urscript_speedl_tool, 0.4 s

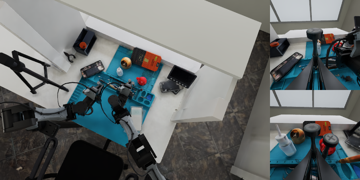R -24 1023 247, 41 22 89, 91 -2 -41, 10. L -186 962 216, 54 18 82, 84 -1 -55, 10. Camera 1098, 0 98 20, 100 0 0

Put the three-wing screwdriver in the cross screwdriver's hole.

speedl(in_tool([-0.022, 0.001, 0.004, -0.01, -0.01, -0.04]), a=5) # right
rq_move(255) # right
speedl(in_tool([0.000, 0.000, 0.000, 0.00, 0.00, 0.00]), a=5) # left
rq_move(255) # left
